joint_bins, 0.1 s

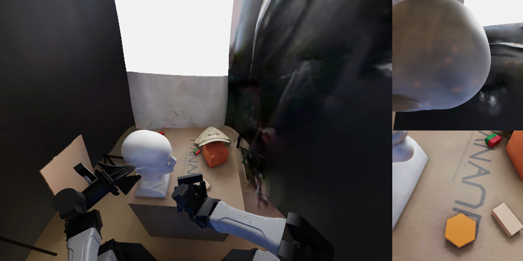R joints 58 82 44 -15 31 32, 227 -7 59, 71 18 -68, 26 -96 1, 73. L joints 33 40 17 37 70 -100, 223 186 265, 79 -61 9, -10 1 99, 73. Camera -63 -22 785, 70 1 -71, 4 -100 3

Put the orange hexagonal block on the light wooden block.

130 129 128 128 131 132 255 128 128 128 128 128 128 250
